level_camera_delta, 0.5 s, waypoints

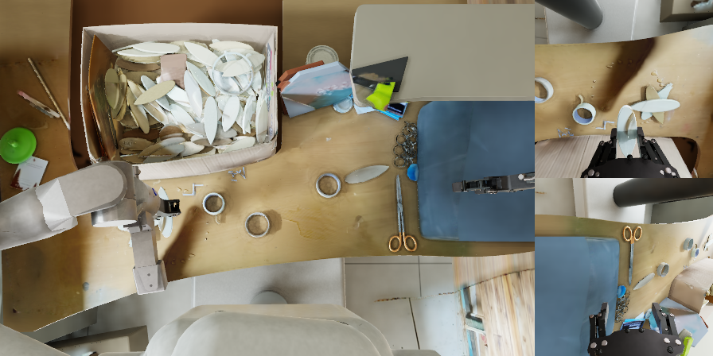R 388 862 133, -58 81 1, -81 -58 -4, 68. L -203 891 87, 1 100 -1, -99 0 -16, 29. Camera 988, 0 98 17, 100 0 0

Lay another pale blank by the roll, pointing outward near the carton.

R500500500500500500502 L583456525502463501487
